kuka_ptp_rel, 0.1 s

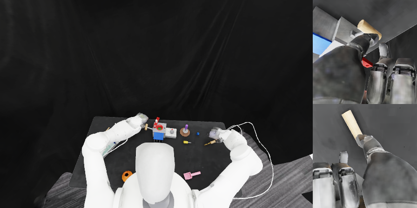R joints 112 -49 -70 60 -111 -33 21, 511 -463 60, 20 -24 -95, -78 -62 -1, 31, tips -35 -74 201, -33 -113 199, -19 -75 100, -1 -79 94, 18 -86 82. L joints 99 -25 -29 68 -85 4 -16, 613 94 106, 17 -1 -98, 98 -11 17, 10, tips -39 85 193, -39 103 193, -27 76 99, -7 78 93, 13 87 85. Camera -89 -5 1209, 64 0 -77, 1 -100 0

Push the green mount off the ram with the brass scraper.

R: PTP_REL {A1 -0.21, A2 -0.26, A3 0.02, A4 -0.06, A5 0.01, A6 0.04, A7 -0.40}
R: GRIP(33.8)
L: GRIP(9.0)
